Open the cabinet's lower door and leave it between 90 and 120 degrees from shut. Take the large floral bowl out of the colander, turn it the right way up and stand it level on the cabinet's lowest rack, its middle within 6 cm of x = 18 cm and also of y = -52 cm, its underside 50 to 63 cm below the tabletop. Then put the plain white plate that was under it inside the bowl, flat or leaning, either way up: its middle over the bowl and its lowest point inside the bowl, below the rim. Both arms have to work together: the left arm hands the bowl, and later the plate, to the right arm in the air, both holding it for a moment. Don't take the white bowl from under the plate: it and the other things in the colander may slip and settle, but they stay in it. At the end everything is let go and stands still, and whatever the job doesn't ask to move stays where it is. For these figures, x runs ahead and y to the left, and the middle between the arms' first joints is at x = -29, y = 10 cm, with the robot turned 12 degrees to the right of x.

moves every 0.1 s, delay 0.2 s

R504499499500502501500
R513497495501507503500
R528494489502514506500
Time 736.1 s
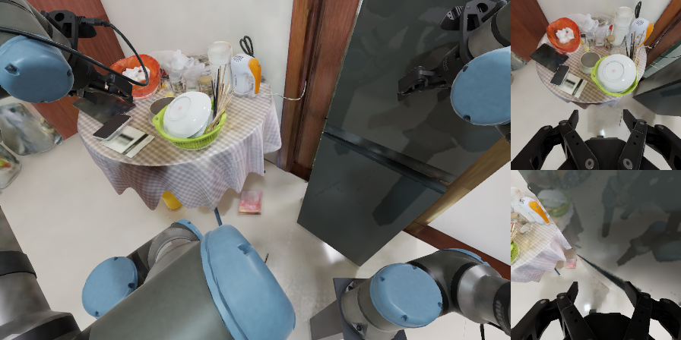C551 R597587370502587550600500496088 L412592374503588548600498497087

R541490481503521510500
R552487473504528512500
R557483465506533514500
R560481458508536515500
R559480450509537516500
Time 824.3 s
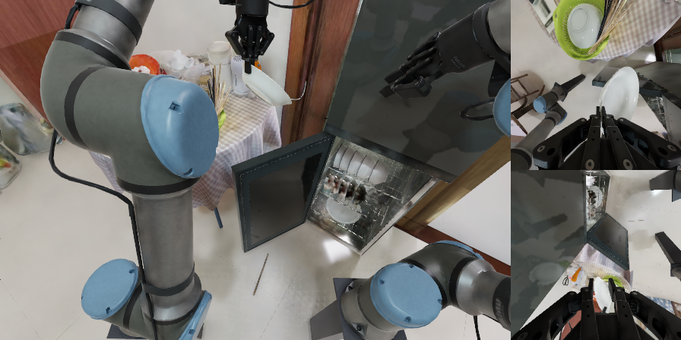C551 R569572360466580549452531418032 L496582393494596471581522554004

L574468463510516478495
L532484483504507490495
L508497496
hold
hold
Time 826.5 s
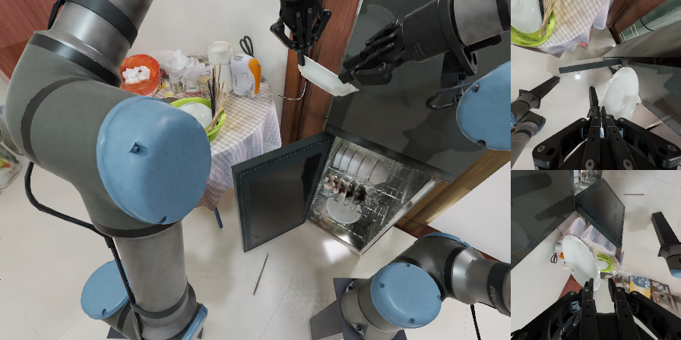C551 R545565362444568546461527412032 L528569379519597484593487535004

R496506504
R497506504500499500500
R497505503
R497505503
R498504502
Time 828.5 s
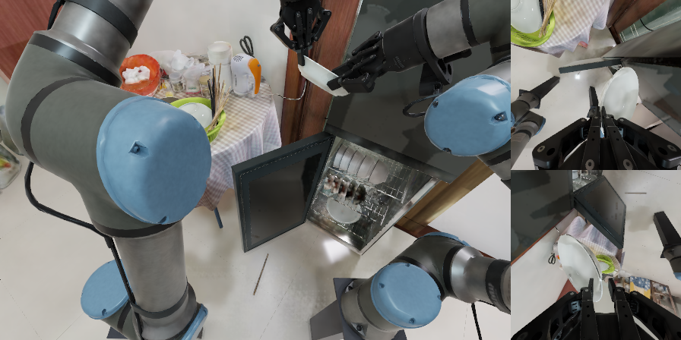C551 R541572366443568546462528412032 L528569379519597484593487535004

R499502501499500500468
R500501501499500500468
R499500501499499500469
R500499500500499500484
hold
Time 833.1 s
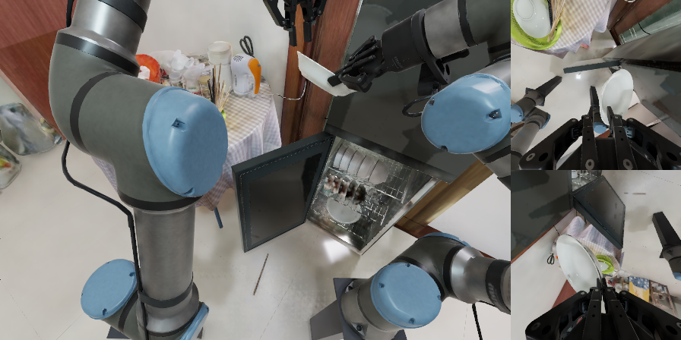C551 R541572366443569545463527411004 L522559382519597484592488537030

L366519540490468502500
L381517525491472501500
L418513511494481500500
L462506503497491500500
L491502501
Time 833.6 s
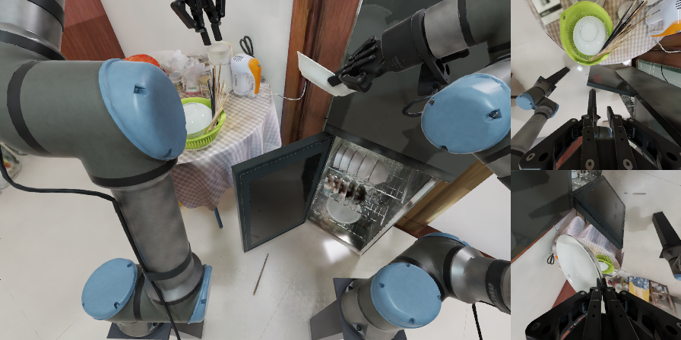C551 R541572366443569545463527411004 L471566399524595481569498573030

hold
hold
hold
R501508501499502500496
R505530503495504499496
R511561503490508498496
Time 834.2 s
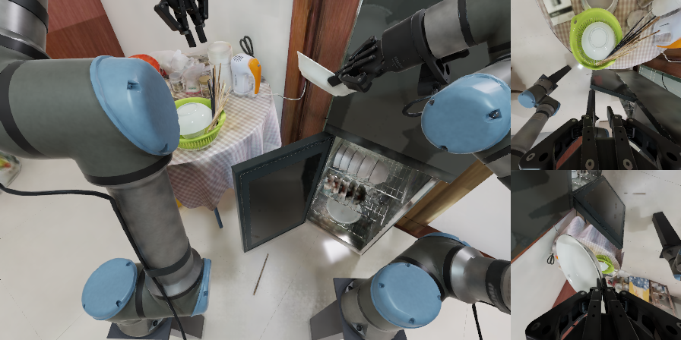C551 R541573366443569545463527411004 L465567400525595480565499576030

R519590501485512497496
R526611496482516496496
R533623488480518495496
R539628477480519494496
R543625468480520494496
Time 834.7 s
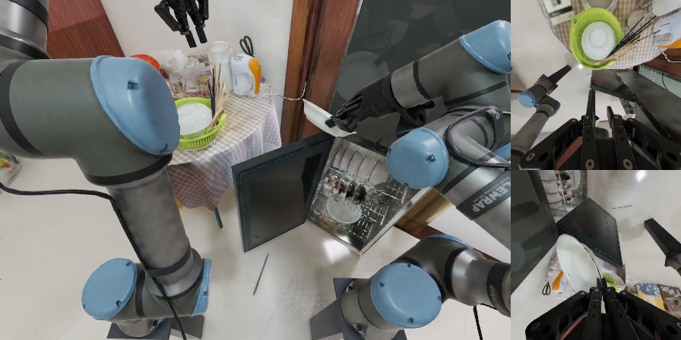C551 R549608366453580538449511415004 L465567400525595480565499576030

R543614462482519494496
R540596461485516495496
R532574464488512496496
R521544476493508497496
R509519489497504499496
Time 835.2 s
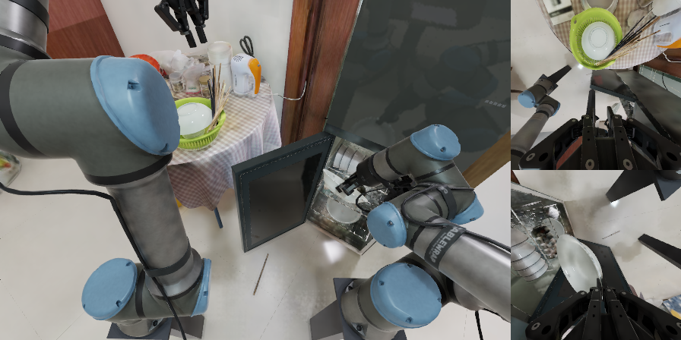C551 R566657353470592525428495430004 L465567400525595480565499576030

R502503498
hold
hold
hold
R499501501499500499496
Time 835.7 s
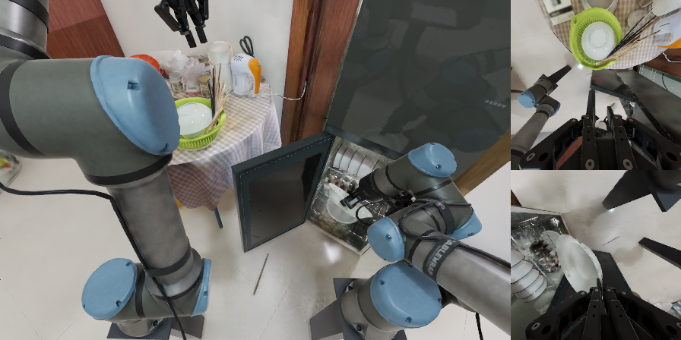C551 R571668347473594521424493436004 L465567400525595480565499576030

R498504504
R496509509497500498496
R494515513496499497496
R492522516493499495496
R491528518493499495496
R490535520492499494496
R490541519491499494496
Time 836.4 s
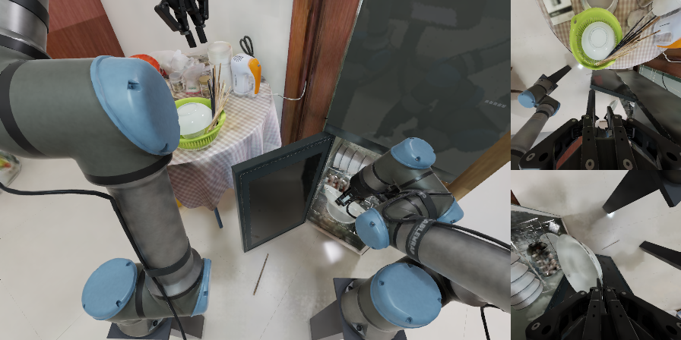C551 R569675351478596515424492436004 L465567400525595480565499576030

R489548518490499493496
R491554515490499493496
R492559512491498492496
R495563508491498492496
R496563503491498492496
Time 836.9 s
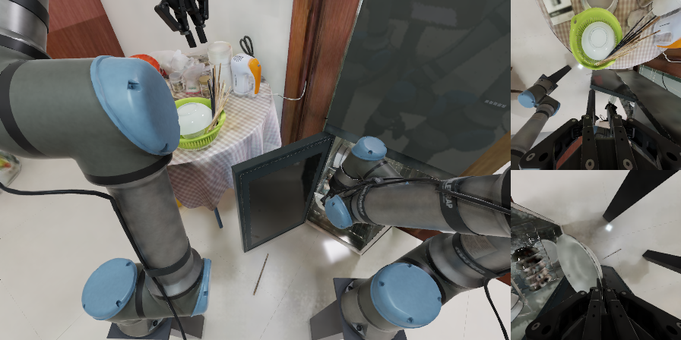C551 R564695359488599500424491436004 L465567400525595480565499576030

R499562499492499493496
R501558495492499494496
R503552493494499495496
R504543492494498495496
R503532493496499496496
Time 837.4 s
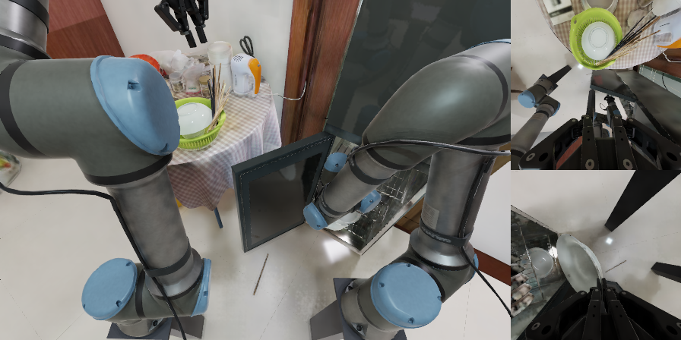C551 R564723359499599487425491435004 L465567400525595480565499576030

R502520496497499498496
R501509498
R500503500
hold
hold
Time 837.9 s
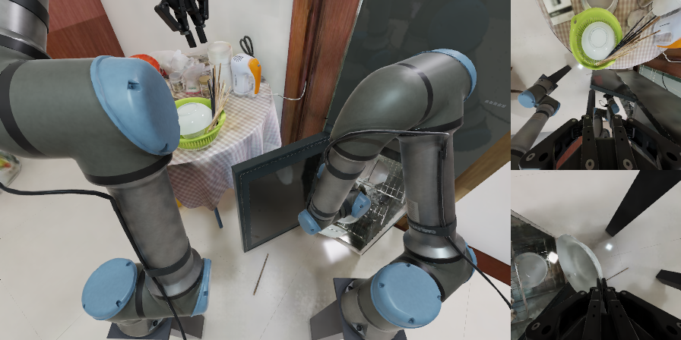C551 R565734357504598482425490434004 L465567400525595480565499576030

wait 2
R500502503501500499496
R502509509503500499496
R505518518506499498496
R508529525508499497496
R512537531510498495496
R516544534512499495496
R520549534514498494496
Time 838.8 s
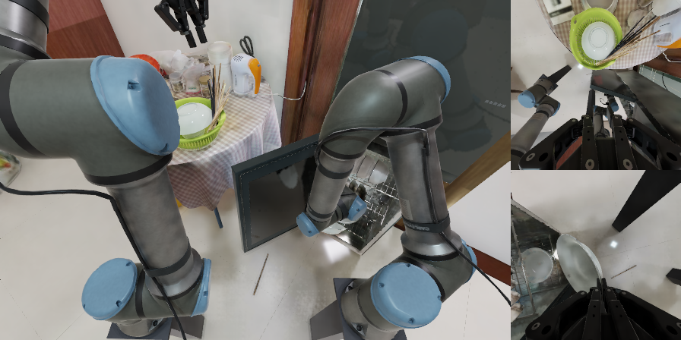C551 R566742364507599490426498433004 L465567400525595480565499576030

R525552531515499493496
R529553527515499492496
R534552521516500492496
R537549514515500492496
R540545506515500492496
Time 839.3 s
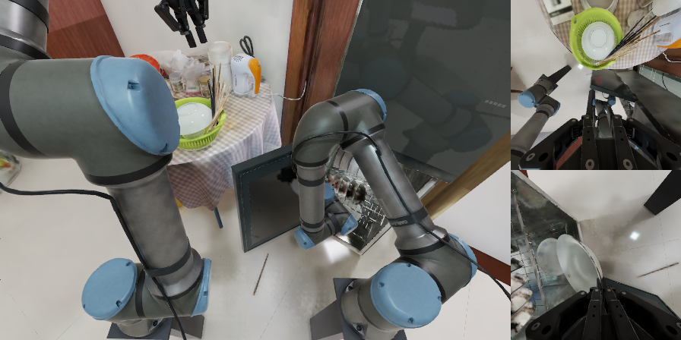C551 R577764378517598513428521434004 L465567400525595480565499576030

R540539499514501492496
R539533493513501493496
R536526489511502494496
R531520488509502495496
R524514489507502496496
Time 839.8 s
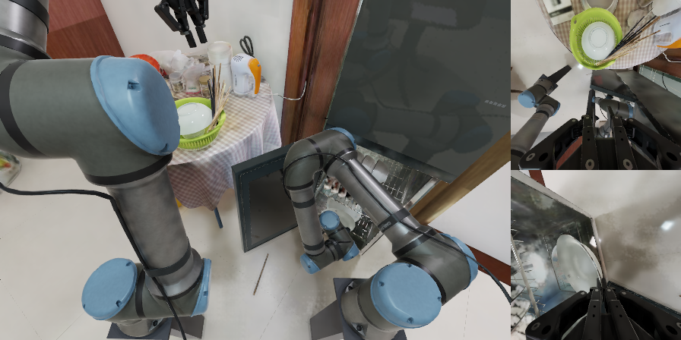C551 R592782380527591532431542441004 L465567400525595480565499576030

R516508493504501497496
R507503497
R502500499
hold
hold
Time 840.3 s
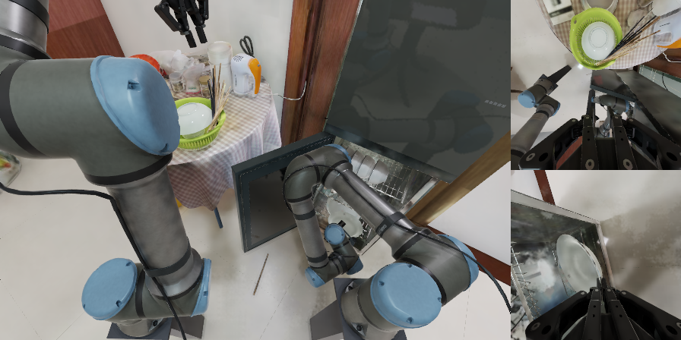C551 R602788376533585540432551447004 L465567400525595480565499576030

hold
R501503505502499499496
R502511519506498498496
R504520537512497496496
R508526550516496494496
R512526553519497492496
R515524549519498491496
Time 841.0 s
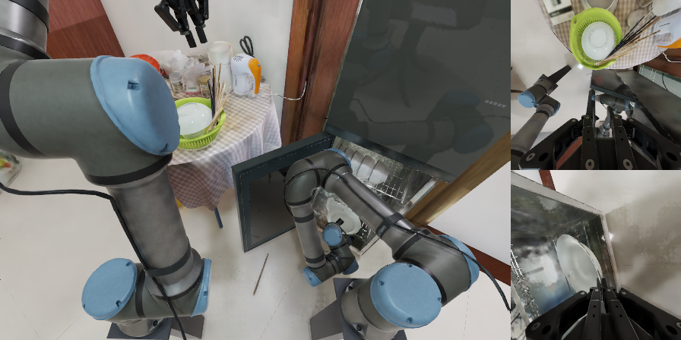C551 R602791382534582547435556449004 L465567400525595480565499576030

R517519540518500492496
R516514529515500493496
R512507517510501495496
R506503507504500497496
R502500502
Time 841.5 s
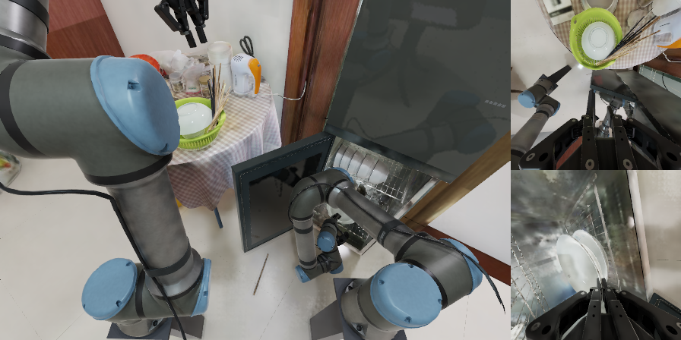C551 R609801403541561568444576466004 L465567400525595480565499576030

hold
hold
hold
R503503504498501502496
R506506508496501504496
R508508512494501505496
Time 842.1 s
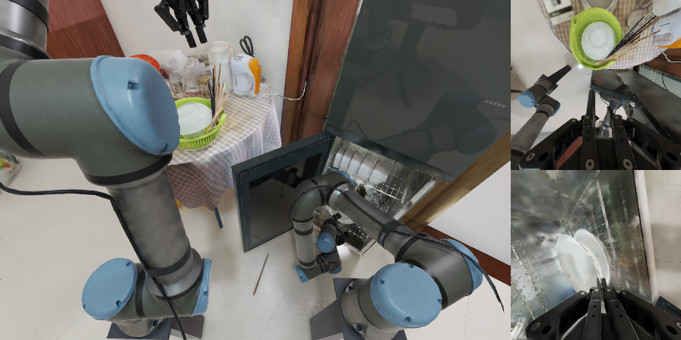C551 R610802405542557570446578469004 L465567400525595480565499576030

R507508512494501505496
R506507511495501505496
R507507511495501505496
R507507512495500506496
R505505509497500504496
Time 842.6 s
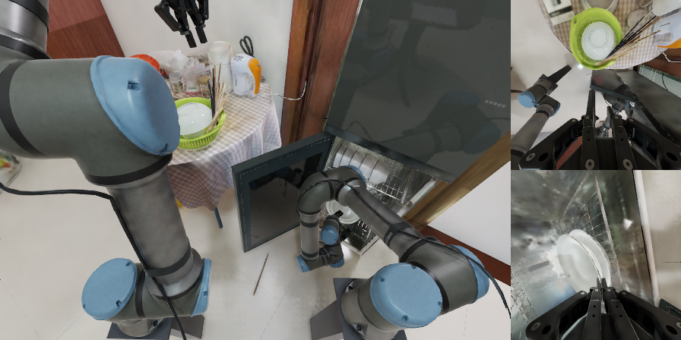C551 R613806409539566564440571463004 L465567400525595480565499576030

R503504507498500503496
R502504505497500503496
R504506505496500504496
R504504506496500505496
R503503504498500503496
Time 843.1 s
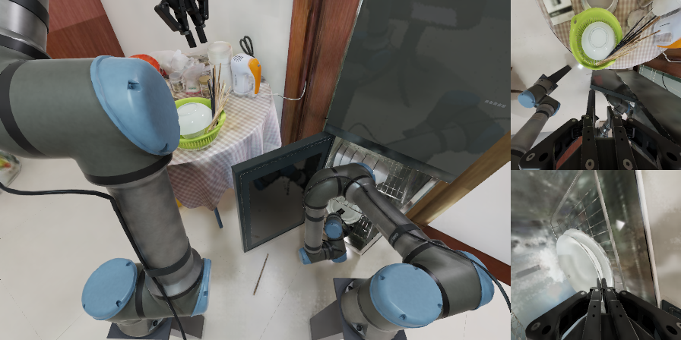C551 R615809411534572560435565459004 L465567400525595480565499576030

R501501504498500502496
hold
hold
R500499501501500500514
hold
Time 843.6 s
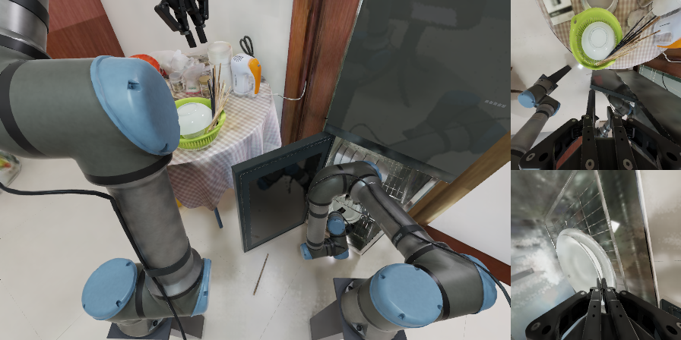C551 R616810413532576557433561457004 L465567400525595480565499576030

hold
R500501499499500500492
R500501499499500500488
R500501500500500500488
hold
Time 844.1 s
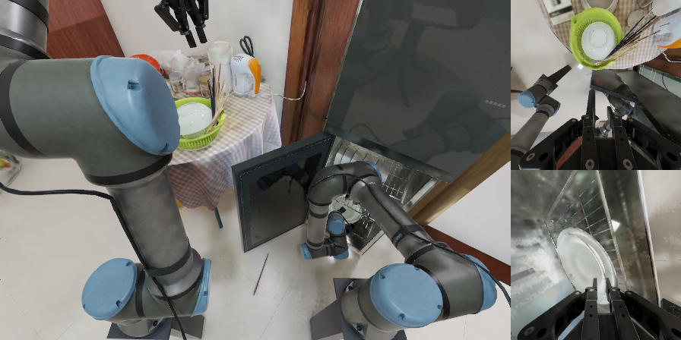C551 R616810413532575558433561458018 L465567400525595480565499576030

hold
hold
hold
hold
hold
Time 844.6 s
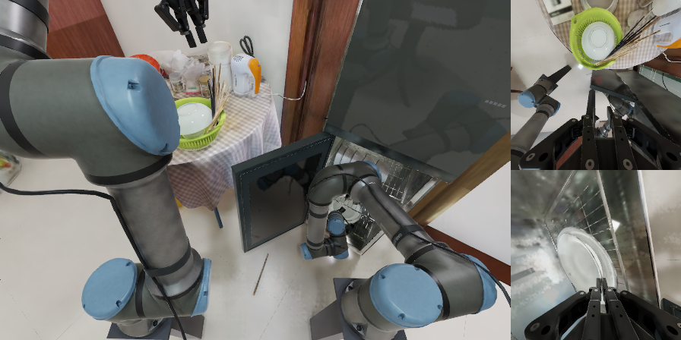C551 R616810413532575558433561458006 L465567400525595480565499576030

hold
R499499499500500500506
R499498499500500500506
R496493497500500500506
R493488497
R493488499
R493489499
R492488498
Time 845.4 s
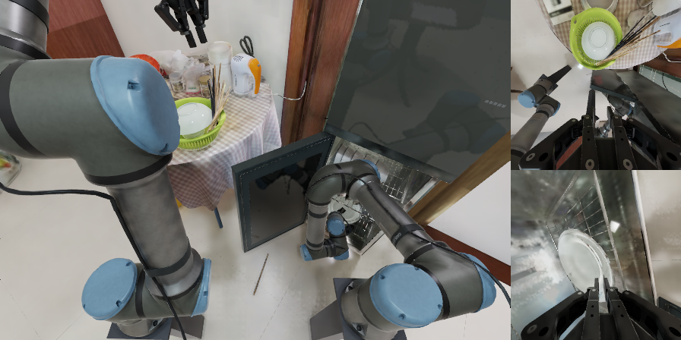C551 R615809411532575557433561457012 L465567400525595480565499576030

R493489497
R493493496
R493497495
R491497493
R495498496
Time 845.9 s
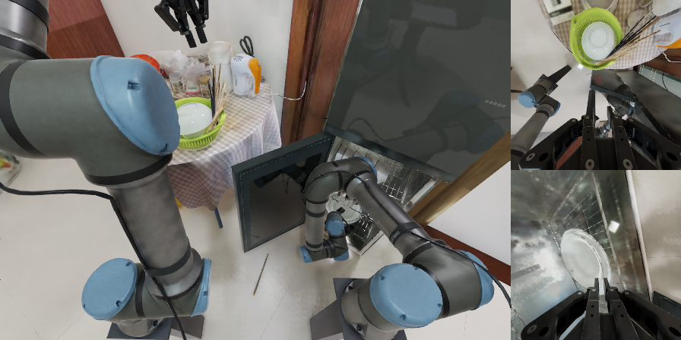C551 R612805409532575557433561457012 L465567400525595480565499576030

R496499495500500501511
R496500495500500501511
R494499494500500501511
R494499494
R495499495
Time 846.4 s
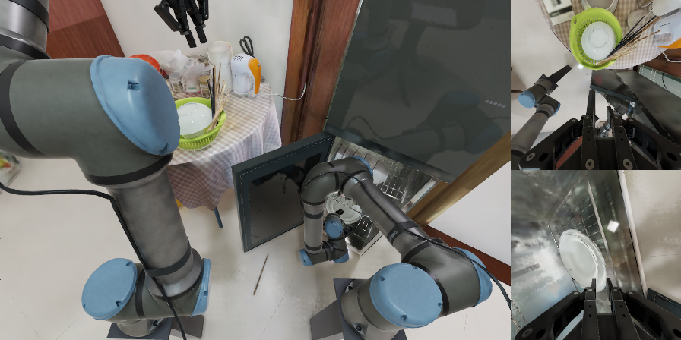C551 R610804406531576557433560457022 L465567400525595480565499576030

R496500495
R496500496
R497500496
R497499497500500500507
R498499497500500500507
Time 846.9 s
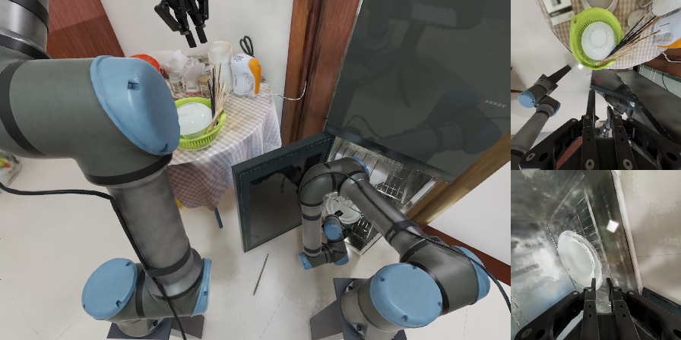C551 R608804404531576557433560457023 L465567400525595480565499576030

R497499498500500500507
R497500498
R497500498
R498500498
R498499498
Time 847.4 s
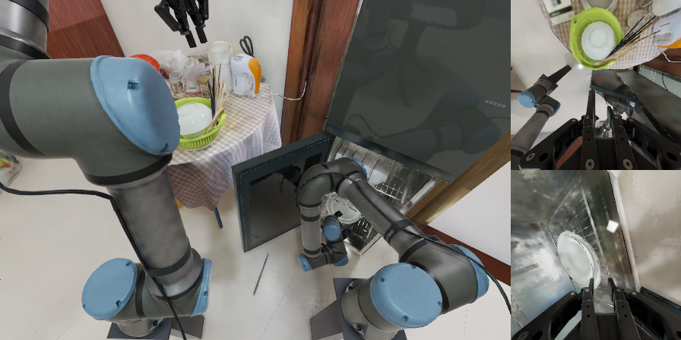C551 R607804403531576557433560457030 L465567400525595480565499576030

R498499498
R498500498
R498500498
R498500498
R498499498
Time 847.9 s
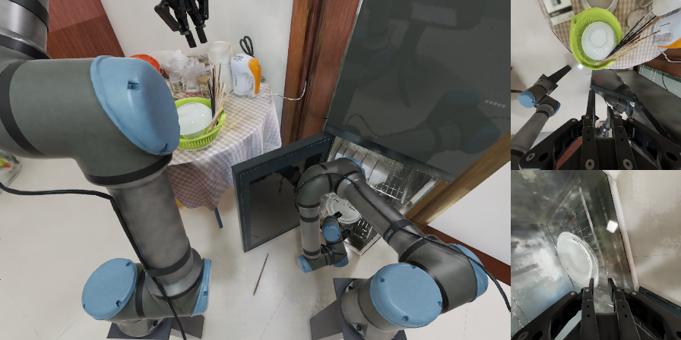C551 R606804402531576557433560457030 L465567400525595480565499576030

R498500498
R498499498
R498500498
hold
hold
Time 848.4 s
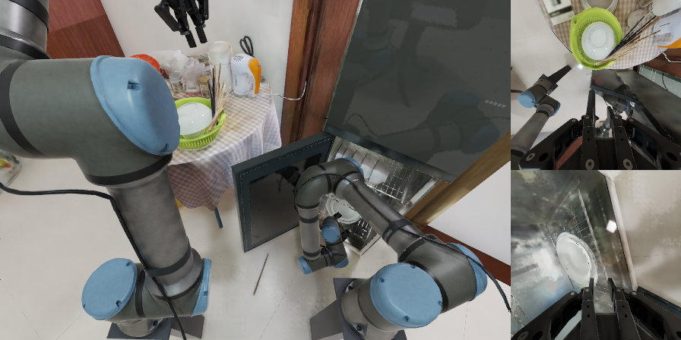C551 R606804401531576557433560457030 L465567400525595480565499576030

hold
hold
hold
hold
hold
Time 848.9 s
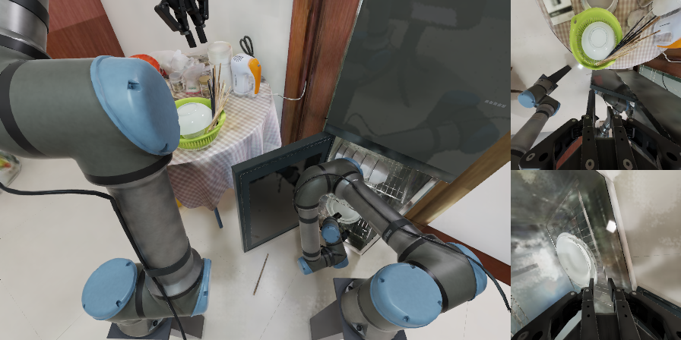C551 R605804401531576557433560457030 L465567400525595480565499576030

hold
hold
hold
hold
hold
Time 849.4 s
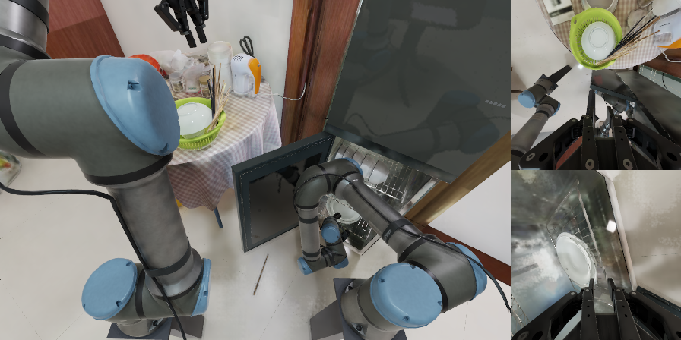C551 R605804401531576557433560457030 L465567400525595480565499576030

hold
hold
hold
hold
hold
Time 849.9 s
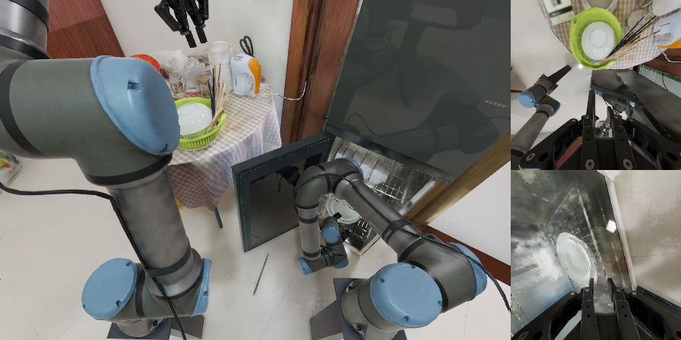C551 R605804401531576557433560457030 L465567400525595480565499576030

done
